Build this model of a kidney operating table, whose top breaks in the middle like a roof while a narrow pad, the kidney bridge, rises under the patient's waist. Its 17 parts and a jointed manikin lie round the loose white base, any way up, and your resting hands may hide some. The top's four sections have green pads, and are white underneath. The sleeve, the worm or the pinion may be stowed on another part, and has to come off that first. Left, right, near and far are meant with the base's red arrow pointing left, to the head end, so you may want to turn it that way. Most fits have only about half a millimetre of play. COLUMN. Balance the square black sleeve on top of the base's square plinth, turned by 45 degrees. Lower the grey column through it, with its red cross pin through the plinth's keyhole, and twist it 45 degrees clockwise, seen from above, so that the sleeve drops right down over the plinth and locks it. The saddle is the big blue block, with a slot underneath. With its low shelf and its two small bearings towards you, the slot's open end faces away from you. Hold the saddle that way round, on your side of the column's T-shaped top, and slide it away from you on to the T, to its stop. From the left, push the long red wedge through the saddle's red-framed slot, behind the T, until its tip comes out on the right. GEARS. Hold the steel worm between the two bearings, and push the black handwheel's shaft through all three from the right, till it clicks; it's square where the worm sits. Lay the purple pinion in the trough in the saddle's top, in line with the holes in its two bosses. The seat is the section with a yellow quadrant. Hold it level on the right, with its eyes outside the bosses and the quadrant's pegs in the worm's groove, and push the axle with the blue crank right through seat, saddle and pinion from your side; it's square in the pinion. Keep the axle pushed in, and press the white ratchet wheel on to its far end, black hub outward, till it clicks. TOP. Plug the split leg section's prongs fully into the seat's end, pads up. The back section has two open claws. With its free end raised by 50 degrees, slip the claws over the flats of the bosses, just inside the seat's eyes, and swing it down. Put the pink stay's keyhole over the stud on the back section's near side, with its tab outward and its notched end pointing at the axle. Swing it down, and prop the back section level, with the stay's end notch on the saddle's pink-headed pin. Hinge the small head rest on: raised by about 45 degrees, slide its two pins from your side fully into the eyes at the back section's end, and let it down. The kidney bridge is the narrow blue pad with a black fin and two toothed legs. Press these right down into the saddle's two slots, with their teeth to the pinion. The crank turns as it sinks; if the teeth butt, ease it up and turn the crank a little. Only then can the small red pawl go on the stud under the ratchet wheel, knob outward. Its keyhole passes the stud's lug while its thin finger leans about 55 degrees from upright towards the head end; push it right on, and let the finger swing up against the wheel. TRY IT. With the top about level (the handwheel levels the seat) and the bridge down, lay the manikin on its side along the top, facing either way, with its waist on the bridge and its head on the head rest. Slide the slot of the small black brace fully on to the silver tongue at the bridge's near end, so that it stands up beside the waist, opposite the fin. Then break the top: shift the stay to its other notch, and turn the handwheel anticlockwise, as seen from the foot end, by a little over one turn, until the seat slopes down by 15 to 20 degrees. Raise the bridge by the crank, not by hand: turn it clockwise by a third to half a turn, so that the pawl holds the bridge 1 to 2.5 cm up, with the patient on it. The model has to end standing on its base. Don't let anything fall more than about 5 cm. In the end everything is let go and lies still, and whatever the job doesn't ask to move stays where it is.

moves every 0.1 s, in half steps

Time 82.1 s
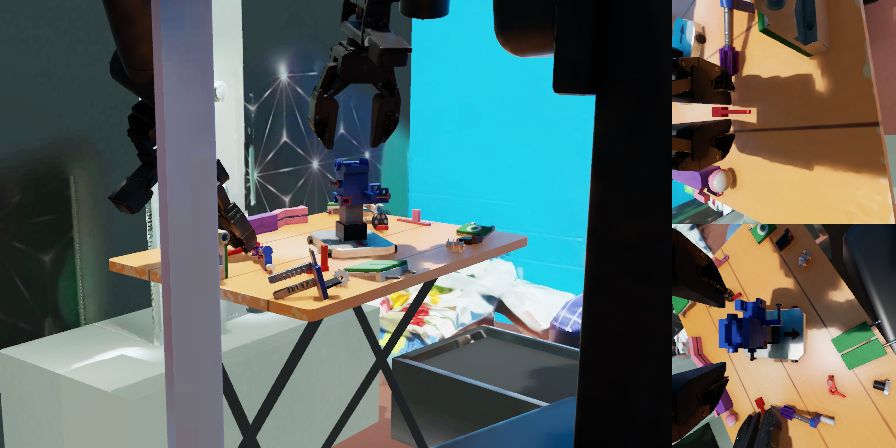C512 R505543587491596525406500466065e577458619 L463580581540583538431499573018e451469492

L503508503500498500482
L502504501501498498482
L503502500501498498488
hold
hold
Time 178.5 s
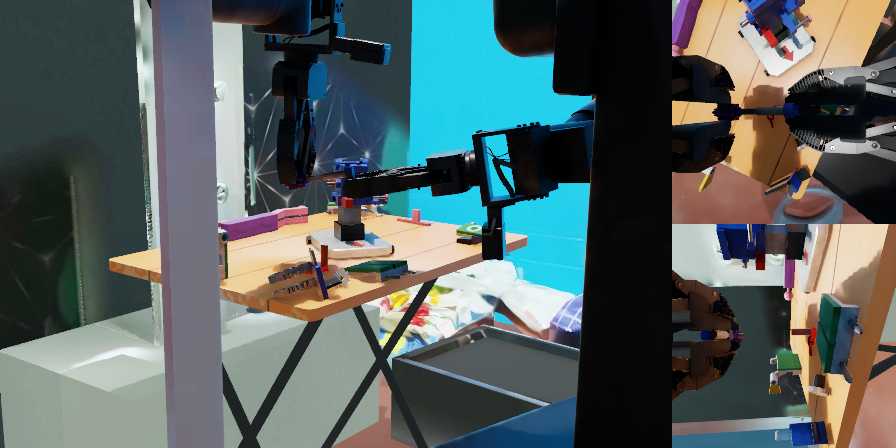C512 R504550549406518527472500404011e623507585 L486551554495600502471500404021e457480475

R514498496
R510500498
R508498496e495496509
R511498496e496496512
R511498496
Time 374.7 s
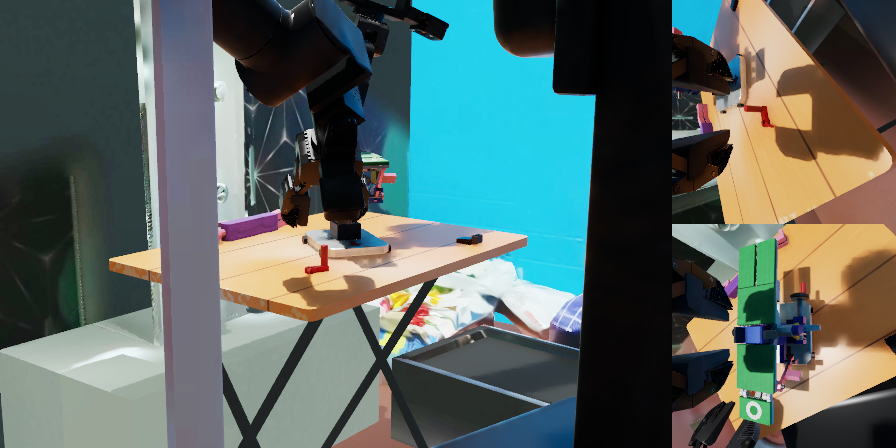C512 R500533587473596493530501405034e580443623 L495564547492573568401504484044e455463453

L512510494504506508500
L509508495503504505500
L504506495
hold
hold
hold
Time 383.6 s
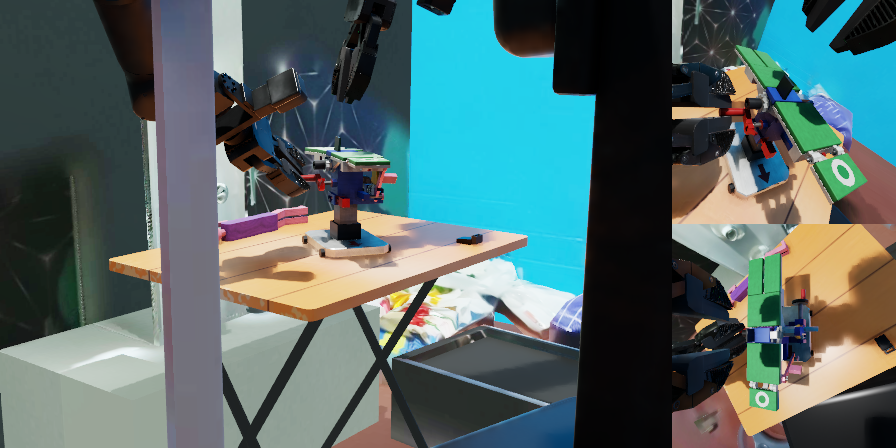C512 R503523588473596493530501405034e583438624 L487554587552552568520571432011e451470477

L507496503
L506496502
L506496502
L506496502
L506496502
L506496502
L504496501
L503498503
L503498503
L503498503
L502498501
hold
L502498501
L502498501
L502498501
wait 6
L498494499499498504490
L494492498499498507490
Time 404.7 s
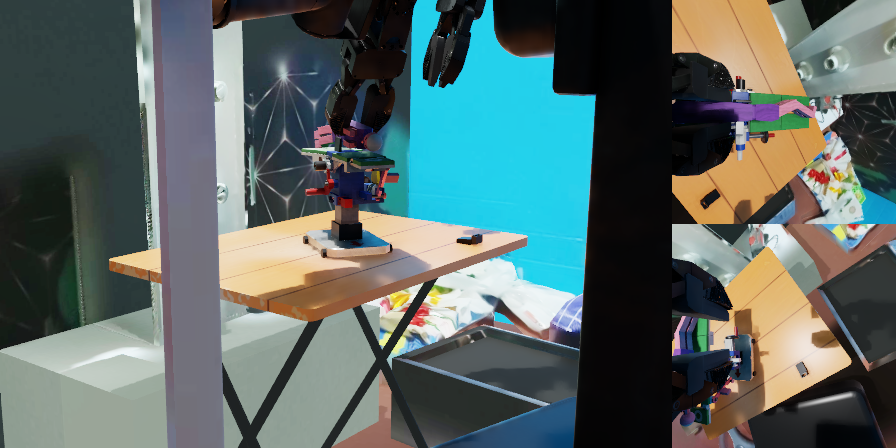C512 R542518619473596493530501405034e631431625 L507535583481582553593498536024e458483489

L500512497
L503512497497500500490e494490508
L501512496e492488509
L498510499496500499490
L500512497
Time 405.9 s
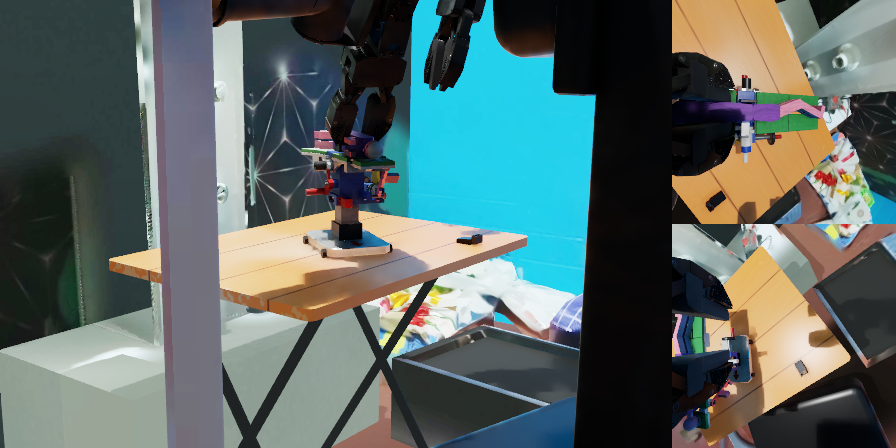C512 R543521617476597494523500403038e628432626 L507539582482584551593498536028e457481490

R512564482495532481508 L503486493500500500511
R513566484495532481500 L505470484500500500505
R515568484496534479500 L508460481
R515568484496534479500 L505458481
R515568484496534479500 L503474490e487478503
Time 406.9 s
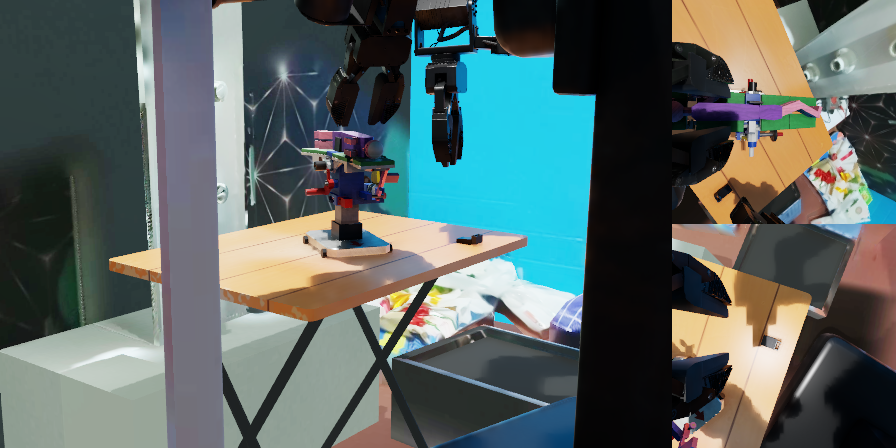C512 R547551608505600492466495406043e606444629 L509531578482584550593498536036e455477490

R513542490499520489500 Le491482508
R510536490499516489500 Le490480510
R509538489497520487500
R510542488497520487500
R509526495498512493500
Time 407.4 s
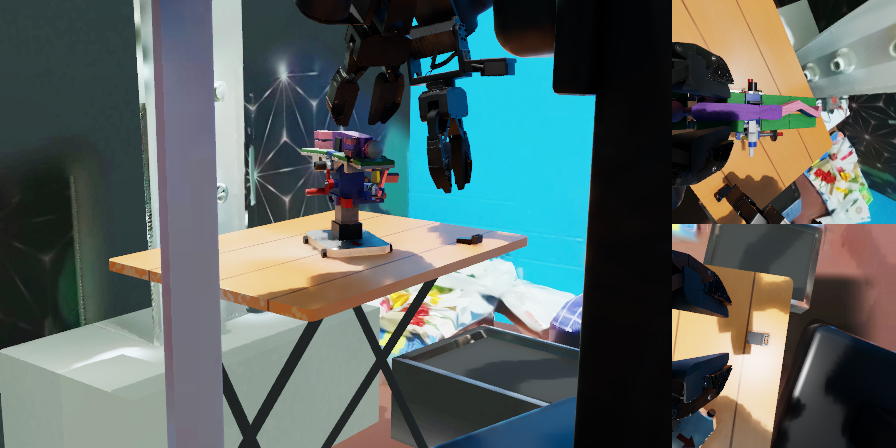C512 R550562605515598489448498415043e601450628 L509531578482585550593498536036e453474491

R505520494499510494500e498522496
R505520494498512493500 Le492484507
R503520490497510495500 Le491480508
R501516496498508496500
R504514495499508494500
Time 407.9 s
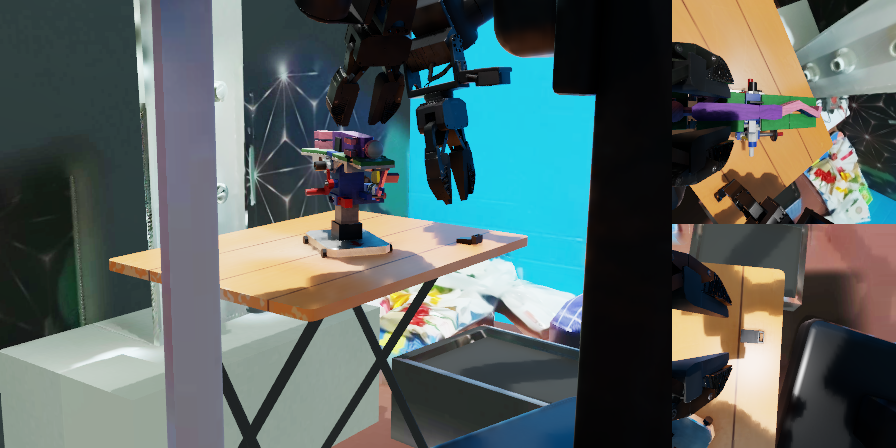C512 R550566604518597486441499419043e600454627 L509531578482585550593498536036e452472492

R504514495499508494500
R505514494498506496500
R507514495500506497500 Le494484508
R505510497 Le492482509
R504506495
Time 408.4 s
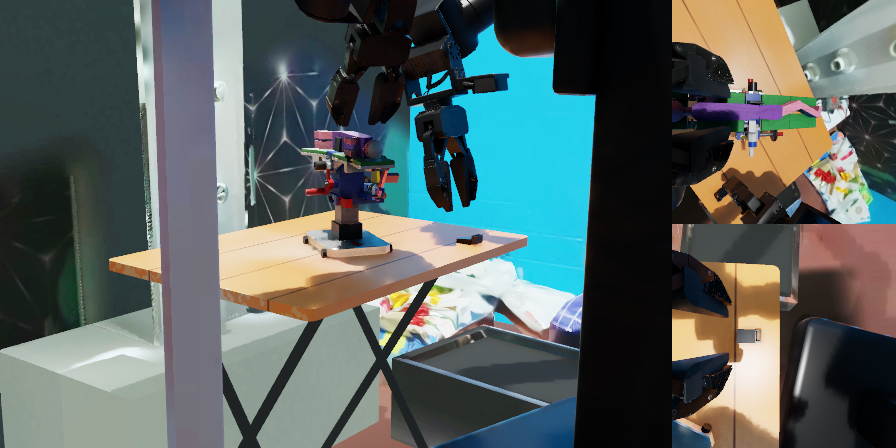C512 R551569603520597485437501422043e599456626 L509531578482585550593498536036e452470493

R503502497
hold
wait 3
R509518492498504499491
R514534486497506497491
R513528490498504499492
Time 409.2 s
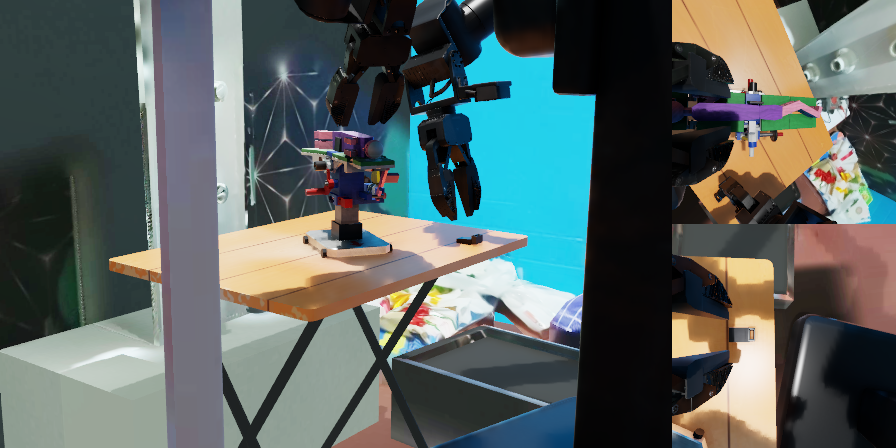C512 R552572601520597484436500424038e599458626 L509531578482585550593498536036e452470493

R511524493
R508524493500502500500
R508522491
R505520497
R503518497
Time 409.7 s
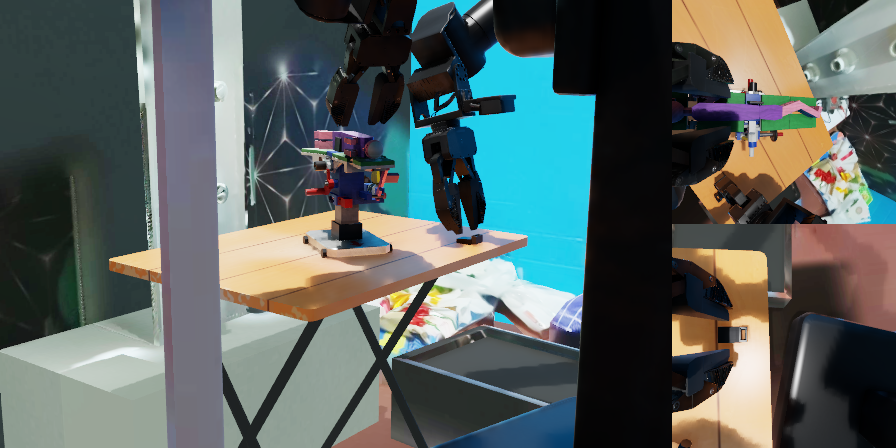C512 R554578600520596483435501424035e599461625 L509531578482585550593498536036e452470493

R504516498
R501510498
R503510500
R501512498
R503514497
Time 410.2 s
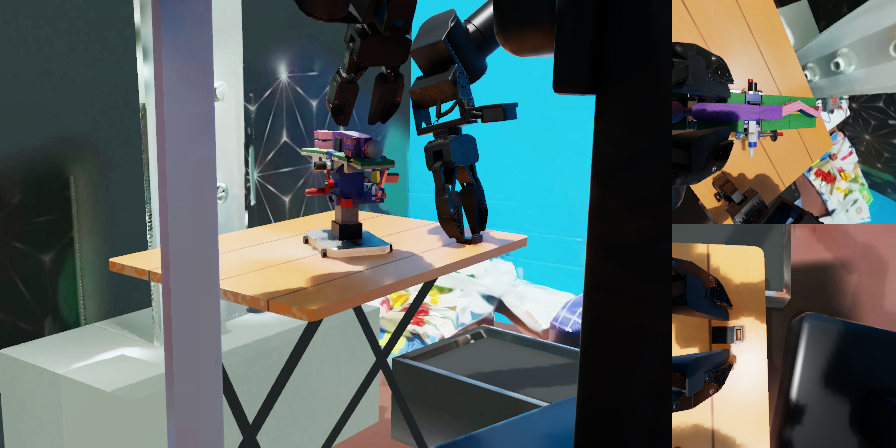C512 R555580599520596483435501424035e599462625 L509531578482585550593498536036e452470493

R501512498
R502506501500502500465
R499502502500502500465
R500498503500500500473
R499500502500500500480
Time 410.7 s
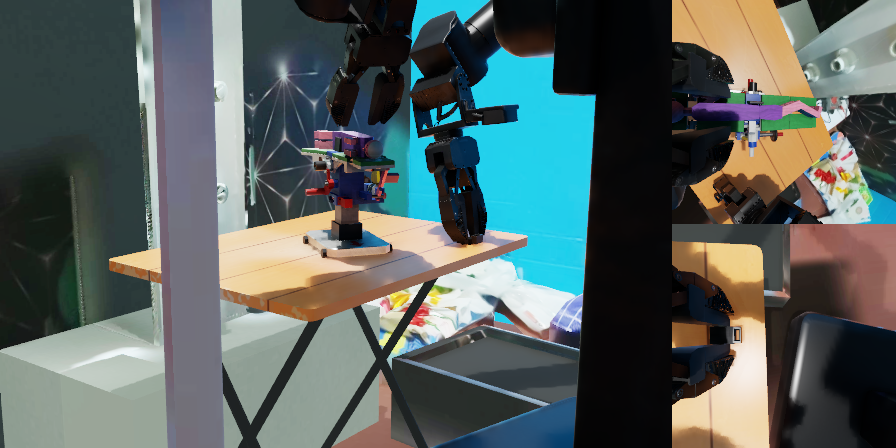C512 R555581599520596483434501425021e599463624 L509531578482585550593498536036e452470493

R499500502500500500480
R500500500500500500480
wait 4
R498482499 L486496473503502503500
R498466499 L473492447506504502500
R496456502 L463494432507504503500
R495470503 L475498454
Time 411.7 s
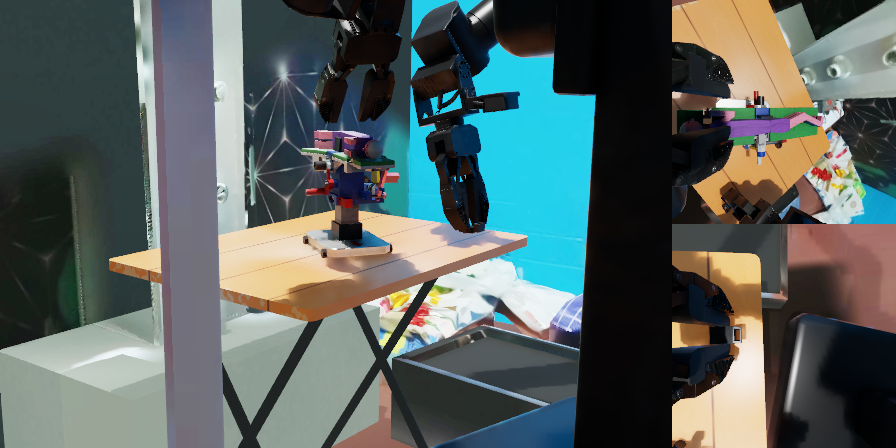C512 R556575599521596483434501425021e601460626 L504529569483582555594497534036e450466479

R489474501501498508490 L483508451502502504500
R487468500502494514490 L488510439505506504500
R483460499502492517490 L486514422505506504500
R478460498503490518490 L505526430505504504500
R475464496505488522490 L526542439505504504500
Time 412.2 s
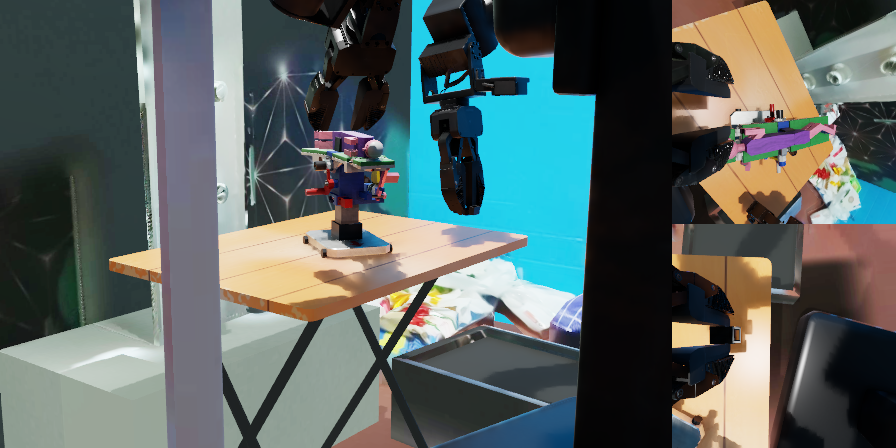C512 R553568599510599486439495421021e608455627 L503532555482577561596499529036e452462461

R475466496504488524490 L541548446504506501500
R477466494502490522490 L548550456503504500500
R477468497502490522490 L553552469504504501500
R477470497502488522490 L558552475504506501500
R484480497502492514490 L539538480
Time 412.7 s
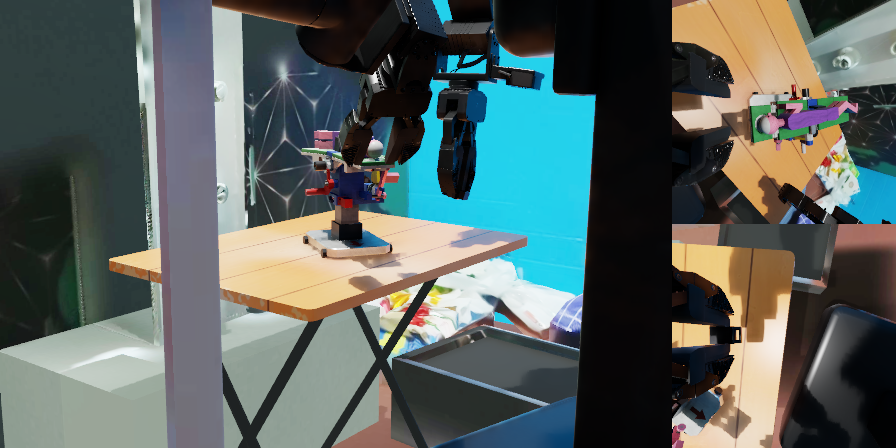C512 R549562598494599489448487415021e617452627 L514542549484573566597499525036e456471459

R484480497502492514490 L538536482502502501500e522542498
R481478498503490518490 L545540485506504505500e531554499
R480474497504490521490 L558550480505504504500
R485482496502494514490 L538534484
R481478498502490520490 L516516490
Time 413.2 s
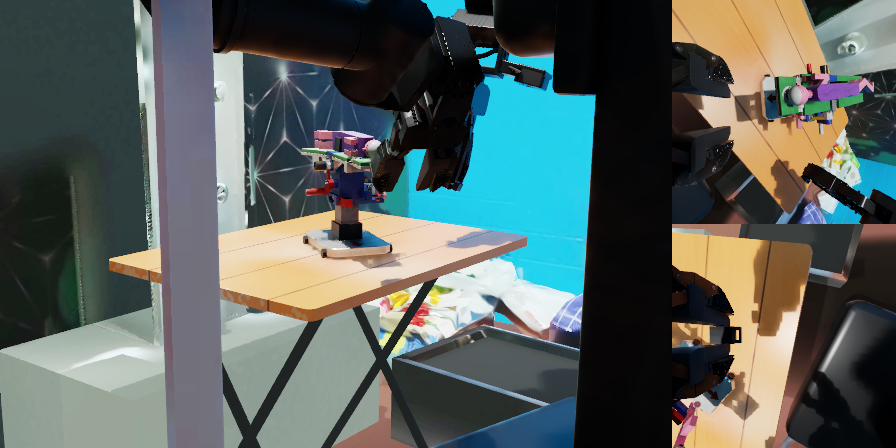C512 R545557598480597490458482411021e624451627 L524551545484571569598500522036e462482460

R471472497505484529490 L500504497
R471468495505484532490
R471470492505484532490
R471472492505484532490
R471472492505482532490
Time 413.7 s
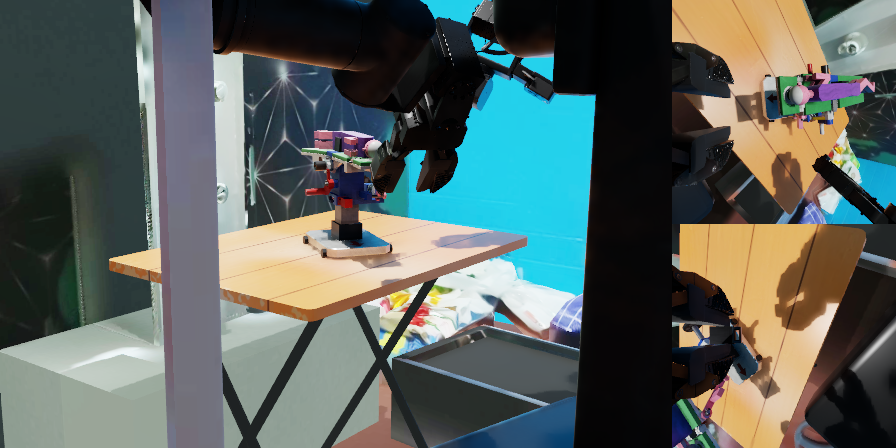C512 R537550597455589490478478405021e635450624 L524551545484571569597500522036e462482460

R473472492505482532490 Le504500488
R475474493505484532490e545512479 Le504500488
R476476491503484531490
R473476492503484531490
R472476493505484532490
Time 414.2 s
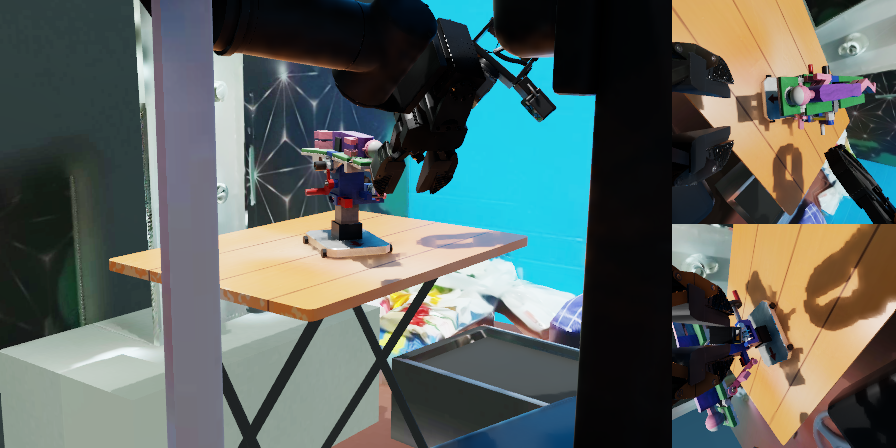C512 R530543596432572485500480402021e644452619 L524552545484571569597500523036e463482459

R478482492503484531490
R479486494505484529490
R478488498505486529490
R477492497505484529490
R478496498505484529490
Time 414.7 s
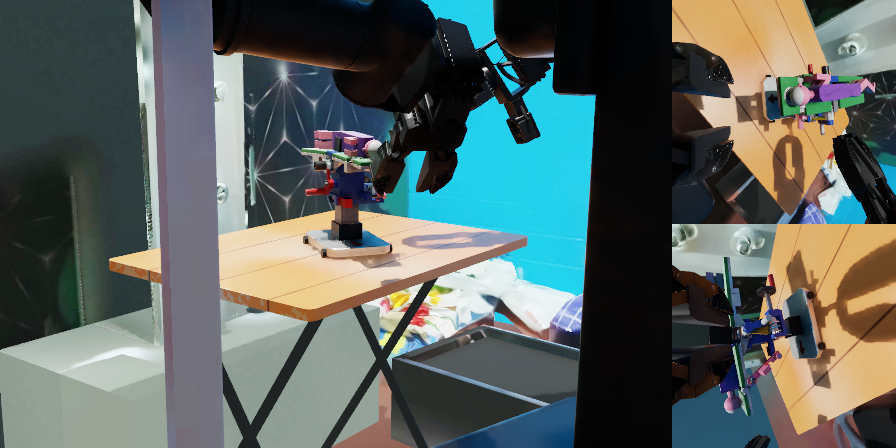C512 R524539594419553477518486403021e646455618 L524552545484571569597500523036e463482459

R490502500502492517490
R492506501503494515490
R486500499505490519490
R487504500503490518490
R495506503502494510490 Le503498490
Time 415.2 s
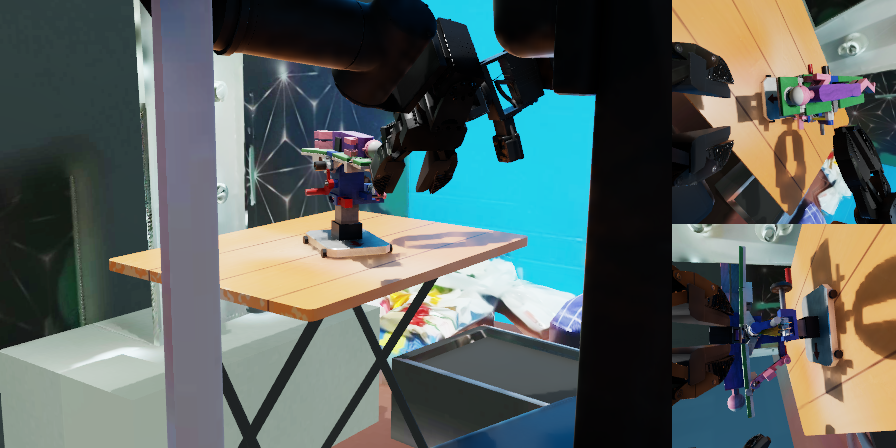C512 R520538593412539471529494404021e642460618 L524552545484571569597500523036e463482459

R494506501501494508490 Le504498488
R490502500503492513490
R487502500503492515490
R487502503503492515490
R493502502502496510490
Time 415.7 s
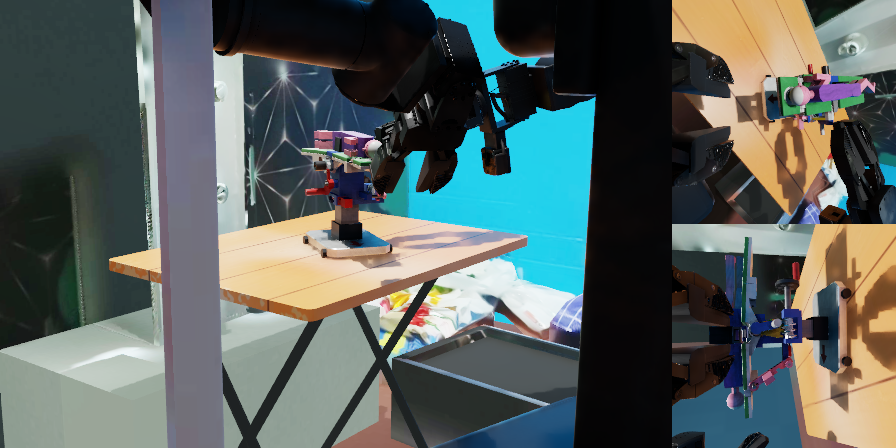C512 R517538593411529465536499407021e638465619 L524552545484571569597500523036e463482457

R497502503
hold
R497498503
R497498503
R497498503
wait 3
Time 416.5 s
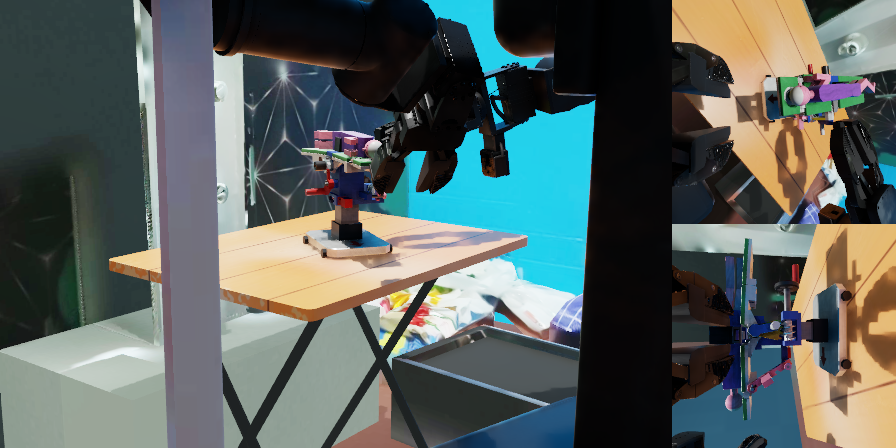C512 R517538593410528465536500407021e637466619 L524552545484571569597500523036e463482457

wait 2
R494502498
R491502495
R488502496502500501490
R490504497
R488504496500502503490
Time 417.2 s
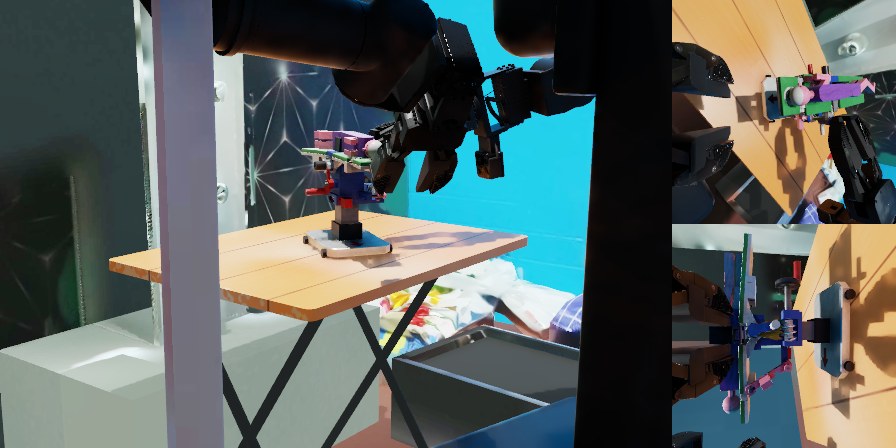C512 R515539592410528465536500407021e636467619 L524552545484571569597500523036e463482457

R493502499
hold
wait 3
R496500499
R491502498499498502490
R488502496
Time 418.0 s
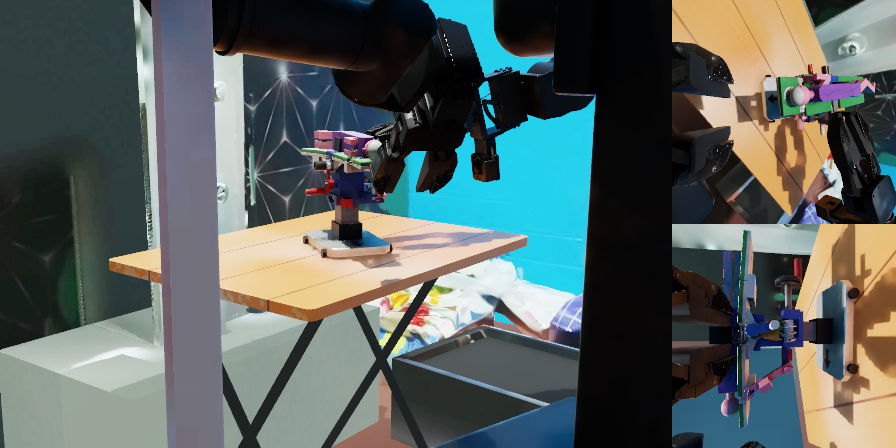C512 R513539591410526465536501407021e634468619 L524552545484571569597500523036e463482457

R488502496
R488500496
R491500498
hold
hold
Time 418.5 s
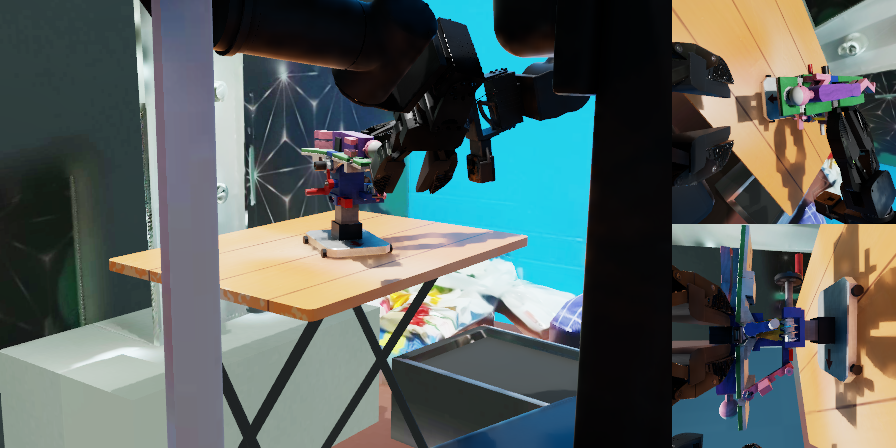C512 R511539591410526465536501407021e632469619 L524552545484571569597500523036e463482457

hold
R494500501
R490500497
R490500497
R490498497
R490500497
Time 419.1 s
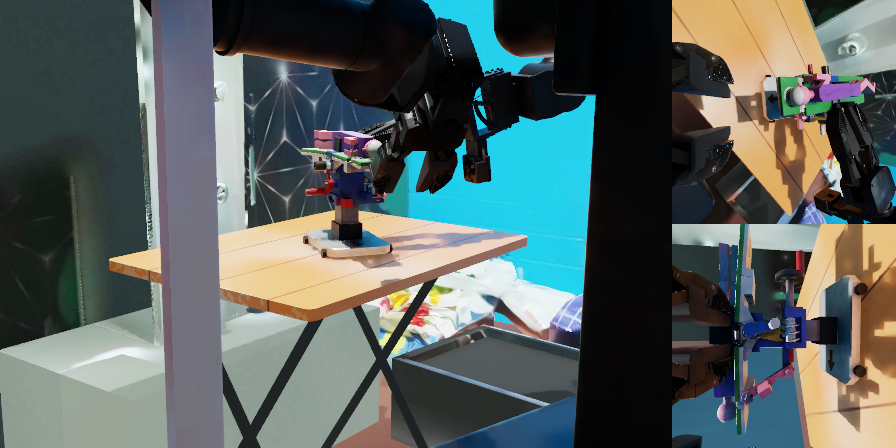C512 R509539590410526465536501407021e631470619 L524552545484571569597500523036e463482457

R491500498
R496500499
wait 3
R502500501
R503500503
R503500503501502498514
R502500501500500500514
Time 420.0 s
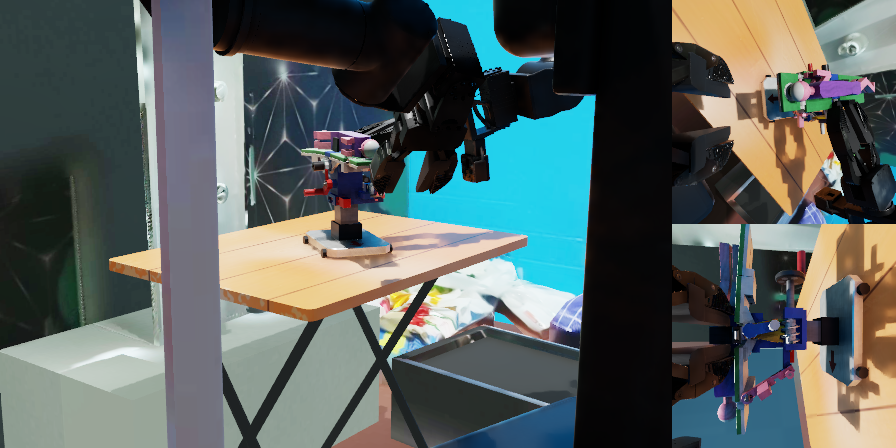C512 R508539590410526466536501407025e631469619 L524552545484571569597500523036e463482457

R503500500500500500512
R501502498500500500506
hold
R503502497
R503502497
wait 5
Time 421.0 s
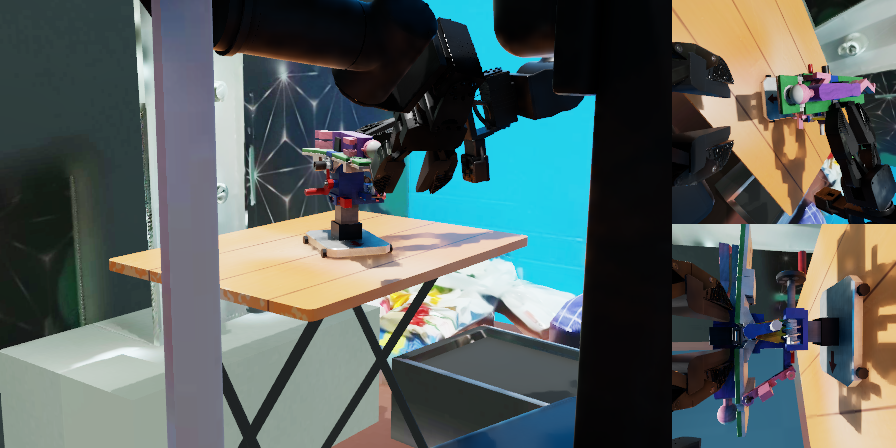C512 R508539590410526466536501407033e631470619 L524552545484571569597500523036e463482457

R501500498500500500467
R501500498500500500467
R500500500500500500474
R502500501500500500479
R502500501500500500479
R500500500500500500479
R501500498
R503500500
R502502501
R500500500
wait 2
R497500497
R493500497
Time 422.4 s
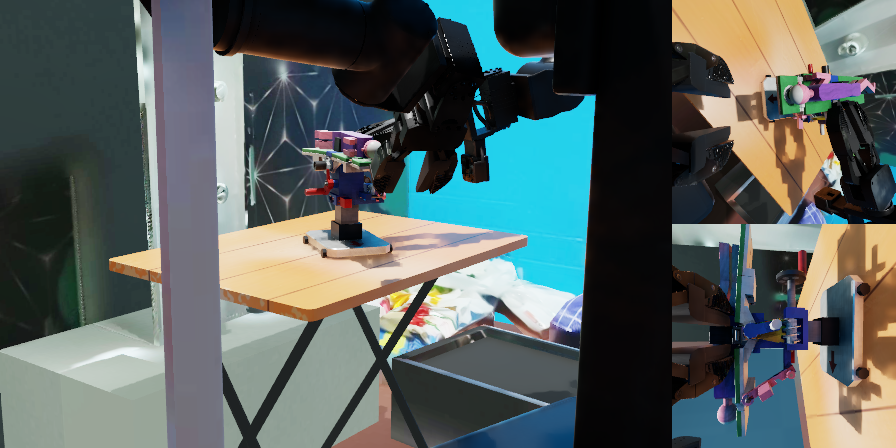C512 R508539590410526466536501407021e631470619 L524551545484571569597500523036e463482457

R494500498
hold
hold
hold
R499500502500500500514
R500500500500500500514
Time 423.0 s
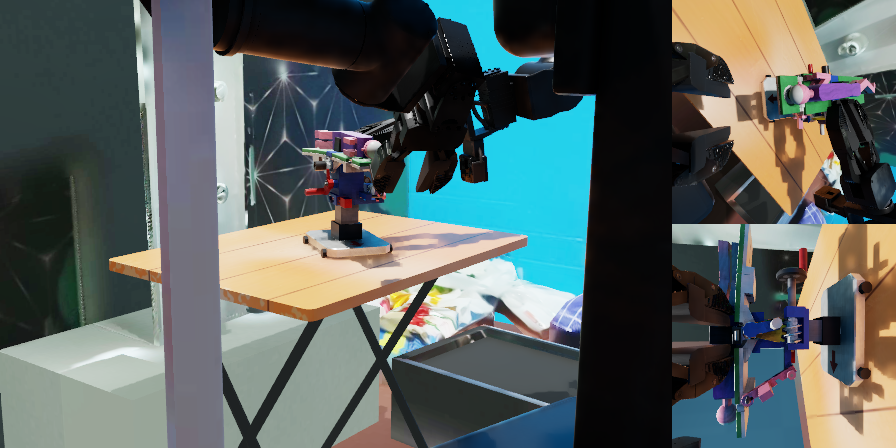C512 R508539589410526466536501407022e630470619 L524551545484571569597500523036e463482457

R500500500500500500512
R500500500500500500506
hold
hold
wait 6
R521492509
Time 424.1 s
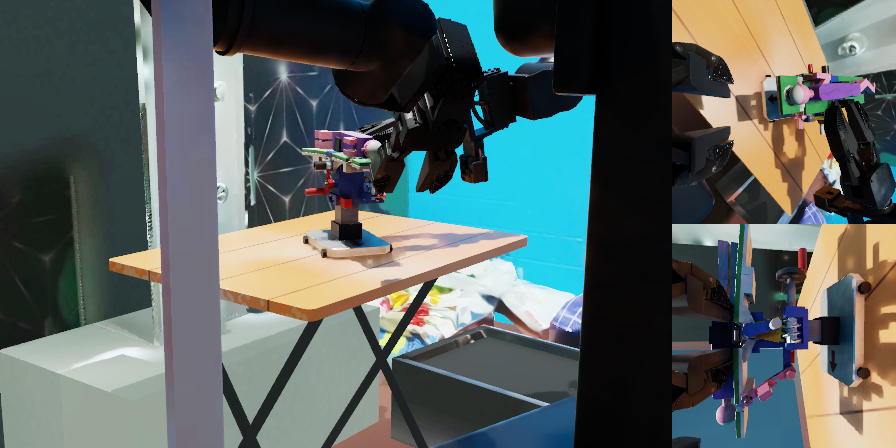C512 R508539590410526466536501407033e631469619 L524551545484571569597500523036e463482457

R545486518
R549494509508502496488
R540502491516504493488
R527504476522506489490
R522508469527508489495
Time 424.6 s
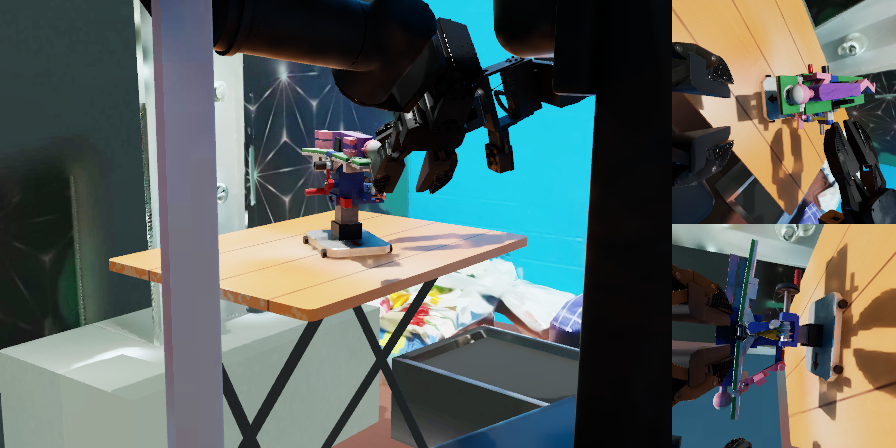C512 R517539591410534473532510406023e640464618 L524551545484571569597500523036e463482457

R521508461528508487500
R521508461528508487500
R521508461528508487500
R521508461528508487500
R513504472516502493500
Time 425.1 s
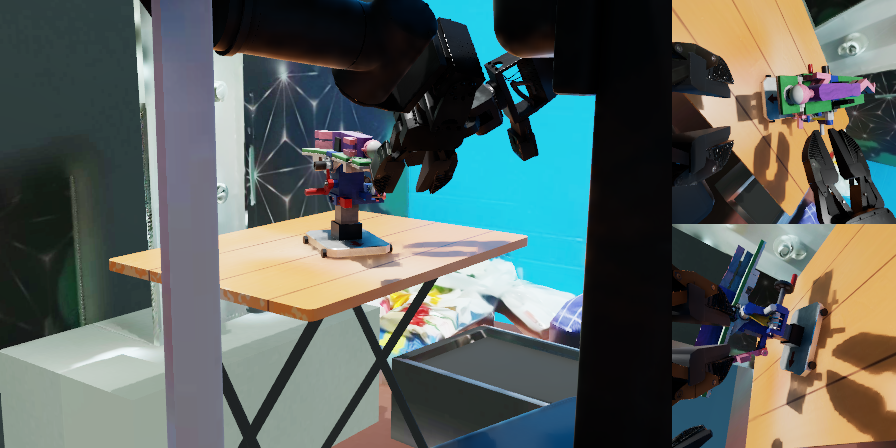C512 R523543583414550493526533409022e642461618 L524551545484571569597500523036e463482457

R510502472512502494500
R514508483519506492500
R514506470516504493500
R509504479508500496500e495516496
R508504483507500495500e498514496
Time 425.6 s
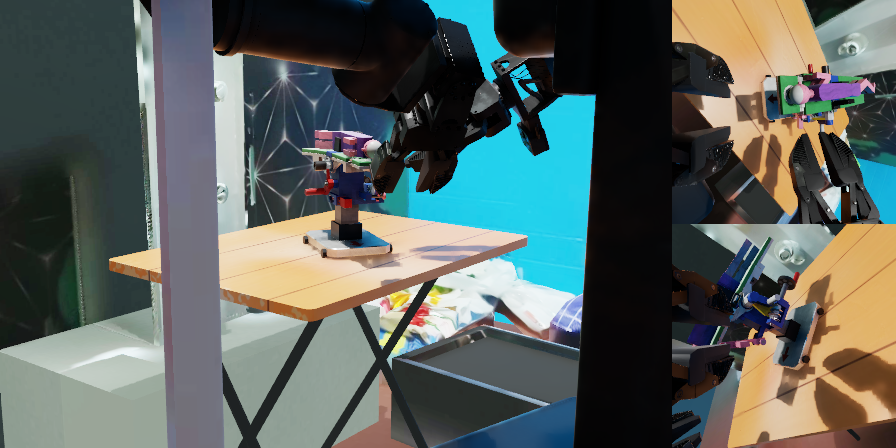C512 R526544579417555503526543413022e640464618 L524551545484571569597500523036e463482457

R508504491509504495500
R505500484508502496500
R507502485508502496500
R506504487511504496500
R504504485508502496500
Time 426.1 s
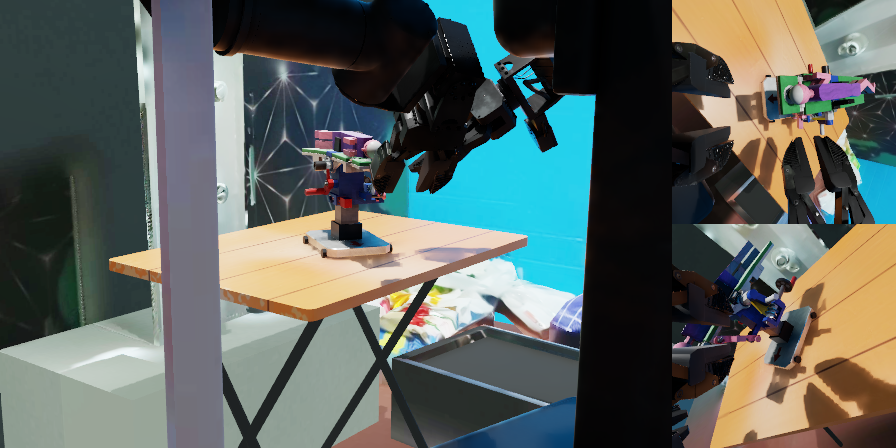C512 R527545577419558510524549417022e636467618 L524551545484571569597500523036e463482457

R502500488
hold
hold
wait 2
R489510501
R478518502
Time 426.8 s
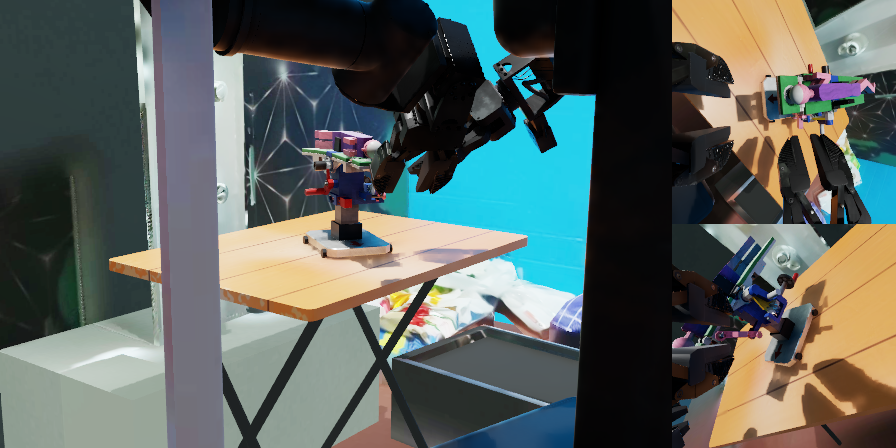C512 R526546576419558510525550417022e634469619 L524551545484571569597500523036e463482457

R477518507
R479516507
R483514505
R486510504
R492506504
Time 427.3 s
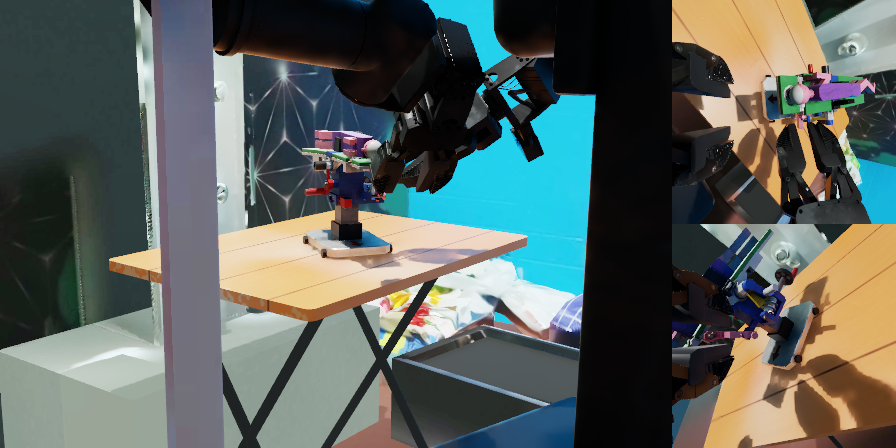C512 R522549577419558511525550417022e629472619 L524551545484571569597500523036e463482457

R492506504
R490508502
R489510504
R490510502
R494508501
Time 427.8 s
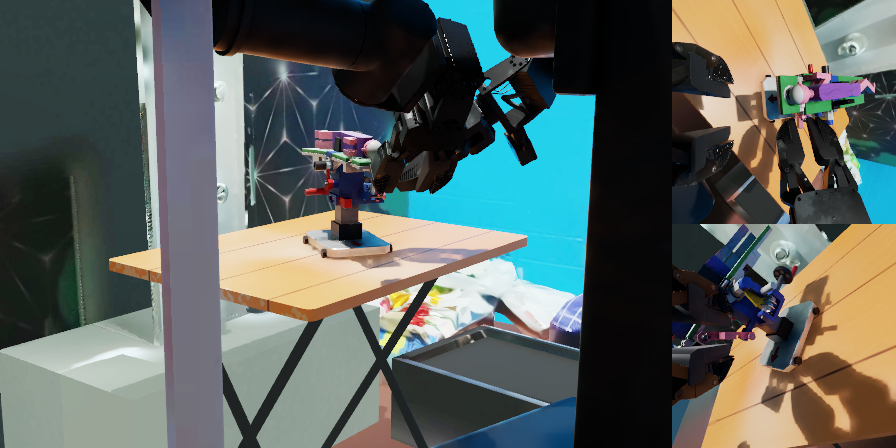C512 R519551577419558511525550417022e627473619 L524551545484571569597500523036e463482457

R497504500500500500478
R499502502500500500478
R500500503500500500485
R502500501501500498493
R500500500501500498493
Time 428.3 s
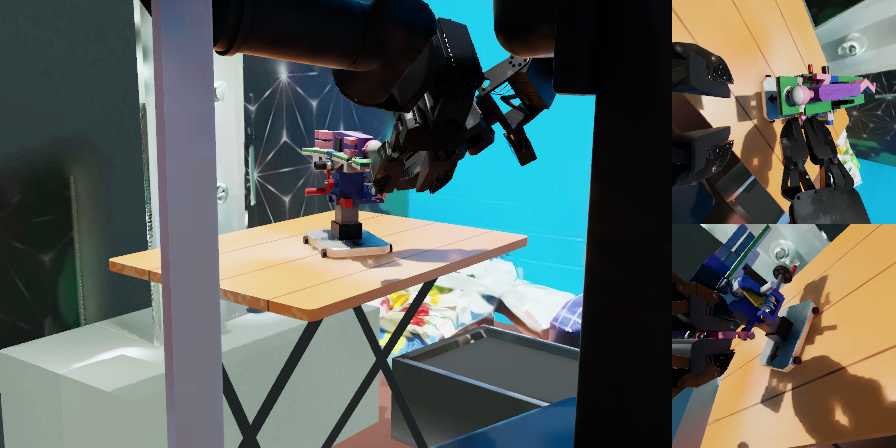C512 R519551577419558511525550417007e627473619 L524551545484571569597500523036e463482457

R500500500500500500493
hold
hold
hold
hold
R499496502504498501493
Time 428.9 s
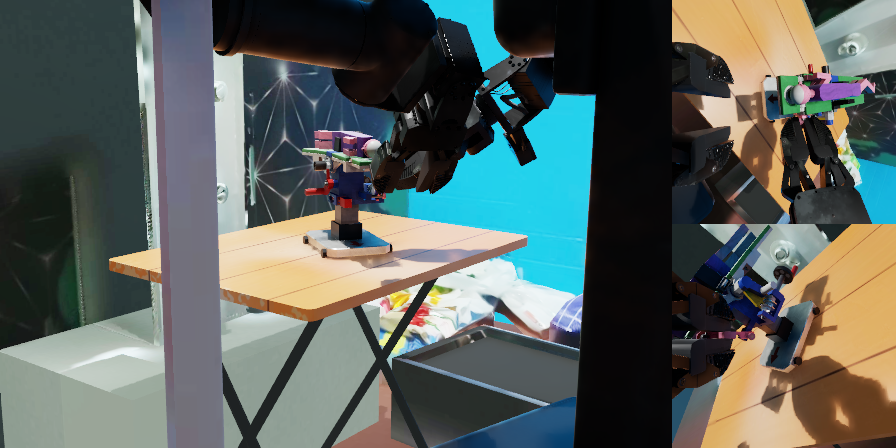C512 R519551577419558511525550417008e627473619 L524551545484571569597500523036e463482457

R499490502507498503493
R497492503516500505493
R499498502522500508493
R500508497521500509493
R503514500519500508493
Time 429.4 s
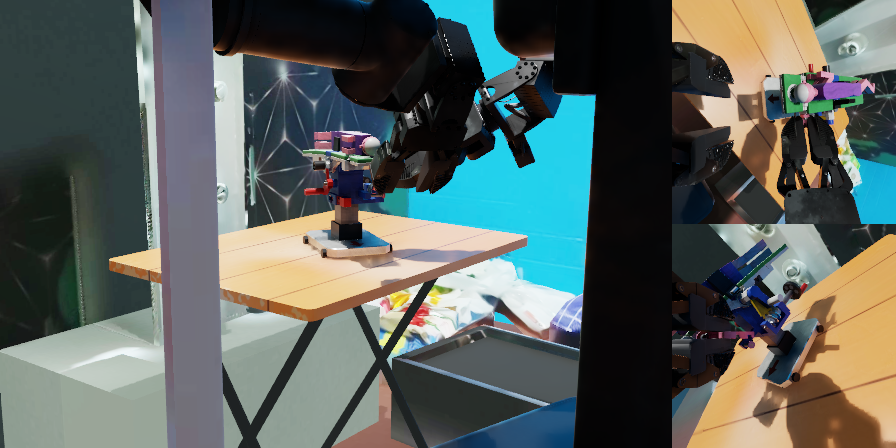C512 R518550579416551519521563426008e624476618 L524551545484571569597500523036e463482457

R503514500515500504493
R503514500515500504493
R500512503519500505493
R502514501515500504493
R501508498506500502493
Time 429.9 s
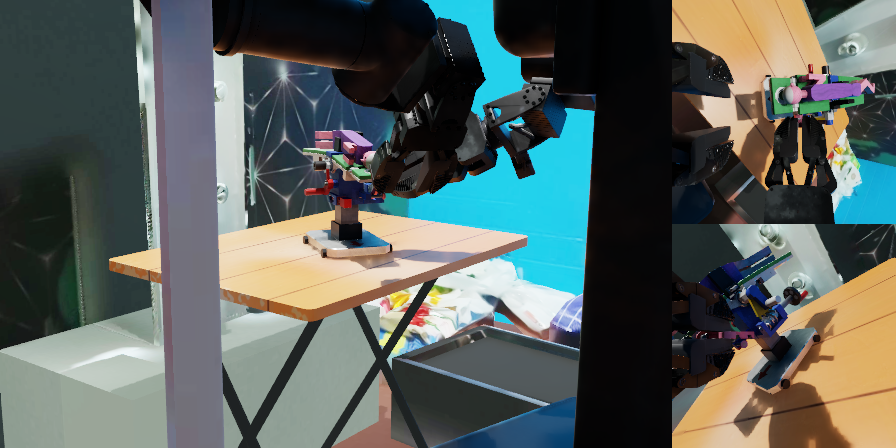C512 R519553579414543526518574436008e621481616 L524551545484571569597500523036e463482457

R503504500
R500500500
hold
R500504500498500499493
R500506500497500497493
R500508500493500497493
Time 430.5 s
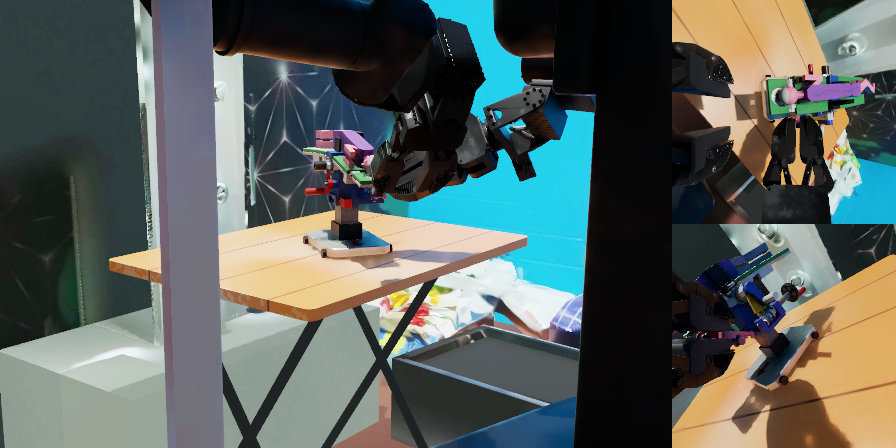C512 R519554579414545525519573434008e621481615 L524551545484571569597500523036e463482457

R500506500490500497493
R499504502490500497493
R499506502490500497493
R499502502494500498493
hold
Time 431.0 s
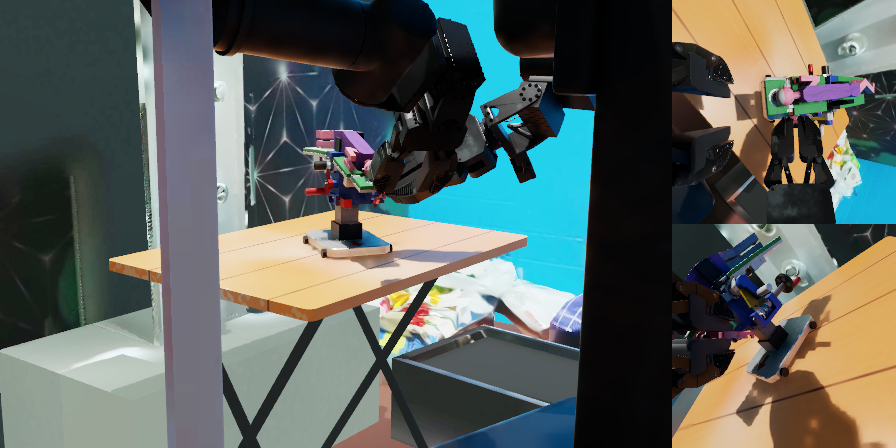C512 R519556579415548522521568429008e622480616 L524551545484571569597500523036e463482457

hold
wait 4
R500500500500500500514
R500500500500500500514
R500500500500500500512
R499500502500500500506
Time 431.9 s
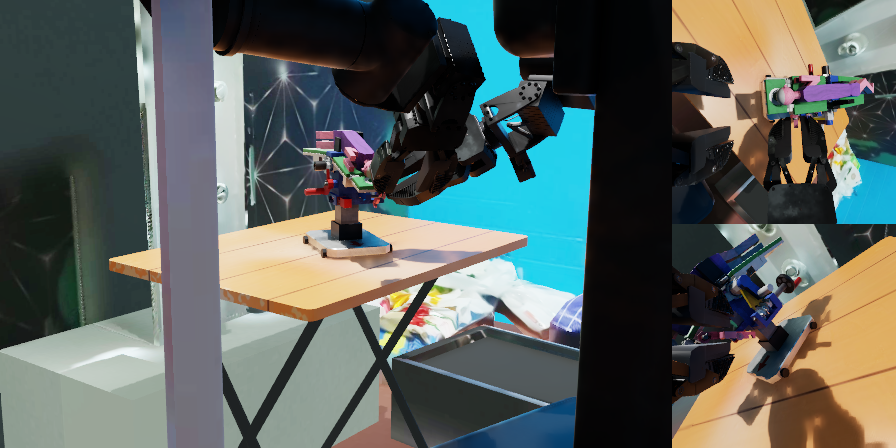C512 R519555578415549521521568429019e622479616 L524551545484571569597500523036e463482457

hold
hold
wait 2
R521488496
R543476491
R542468493490502500500
